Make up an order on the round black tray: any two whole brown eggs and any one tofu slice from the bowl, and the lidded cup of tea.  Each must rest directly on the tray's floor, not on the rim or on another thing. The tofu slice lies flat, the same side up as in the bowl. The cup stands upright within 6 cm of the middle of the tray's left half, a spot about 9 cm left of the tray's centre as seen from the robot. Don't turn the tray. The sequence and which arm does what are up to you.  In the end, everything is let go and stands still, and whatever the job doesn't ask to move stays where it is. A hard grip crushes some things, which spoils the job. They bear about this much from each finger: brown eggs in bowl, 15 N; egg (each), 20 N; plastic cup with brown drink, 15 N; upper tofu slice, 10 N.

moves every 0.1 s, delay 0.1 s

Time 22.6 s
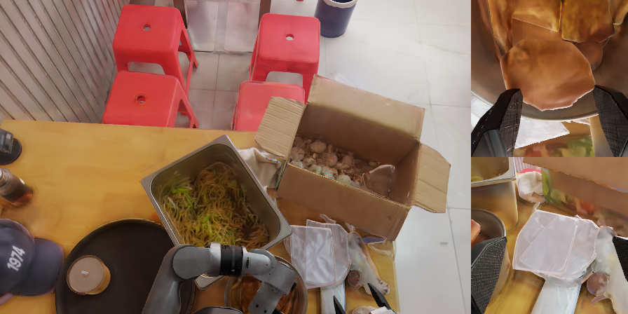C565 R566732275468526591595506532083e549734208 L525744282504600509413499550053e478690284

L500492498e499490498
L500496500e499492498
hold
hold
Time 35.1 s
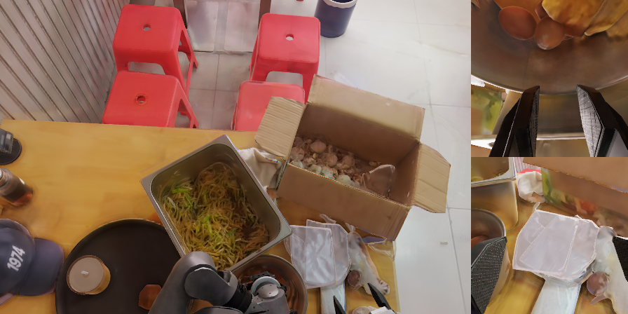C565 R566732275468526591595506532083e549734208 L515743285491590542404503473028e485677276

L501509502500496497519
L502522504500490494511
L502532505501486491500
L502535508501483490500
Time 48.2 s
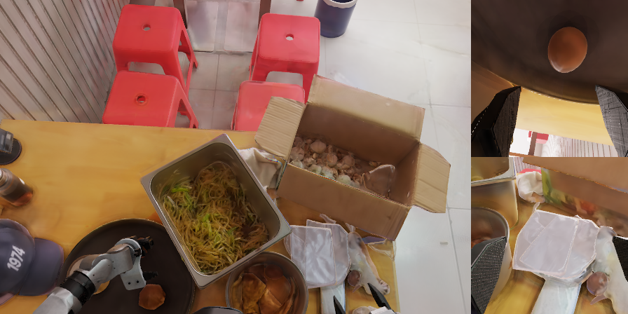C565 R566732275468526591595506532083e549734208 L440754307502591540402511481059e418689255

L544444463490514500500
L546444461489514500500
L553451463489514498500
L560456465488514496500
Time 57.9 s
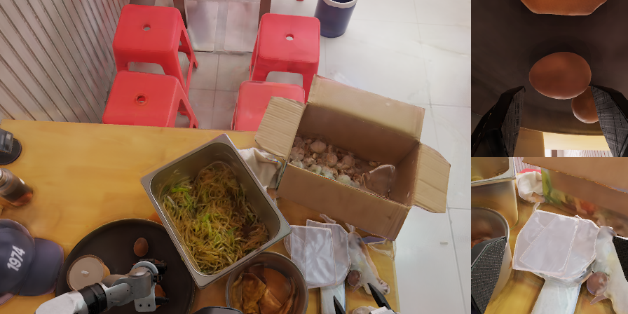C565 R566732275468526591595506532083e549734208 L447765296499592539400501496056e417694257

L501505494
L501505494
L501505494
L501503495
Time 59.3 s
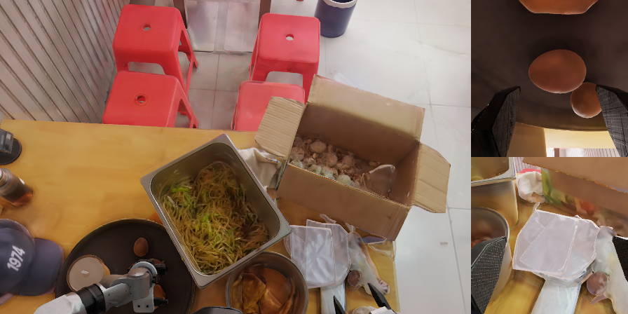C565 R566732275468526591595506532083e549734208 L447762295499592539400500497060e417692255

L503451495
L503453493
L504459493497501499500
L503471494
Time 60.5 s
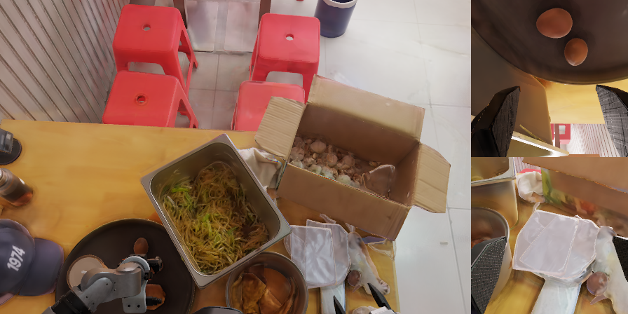C565 R566732275468526591595506532083e549734208 L447739293499593538400499498060e417686246

hold
hold
hold
hold
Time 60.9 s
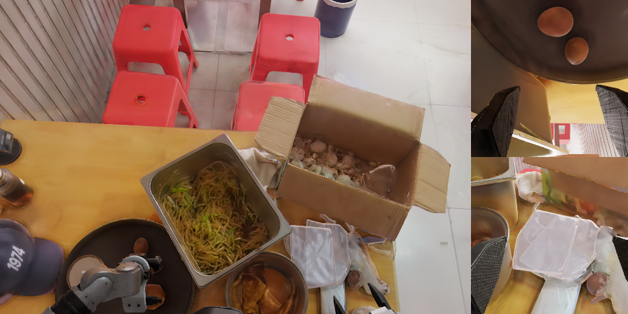C565 R566732275468526591595506532083e549734208 L447739293499593538400500498060e417686246

hold
hold
hold
hold
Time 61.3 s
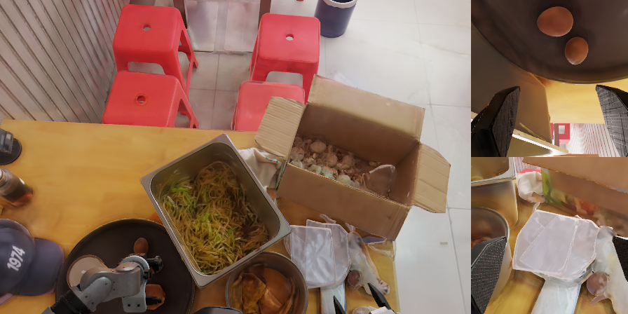C565 R566732275468526591595506532083e549734208 L447739293499593538400500497060e417686246

hold
hold
hold
hold
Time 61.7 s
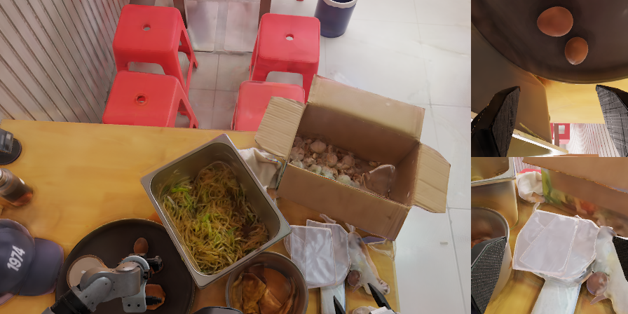C565 R566732275468526591595506532083e549734208 L447739293499593538400500497060e417686246

hold
hold
hold
hold
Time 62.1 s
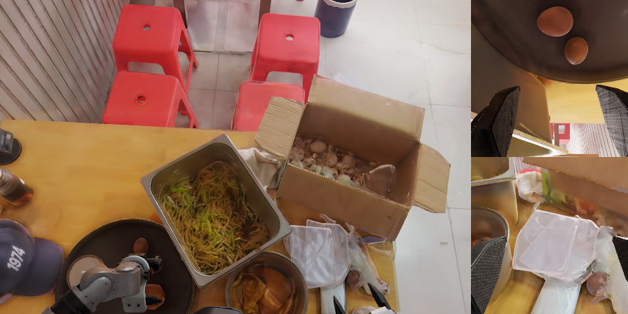C565 R566732275468526591595506532083e549734208 L447739293499593538400500497060e417686246

done
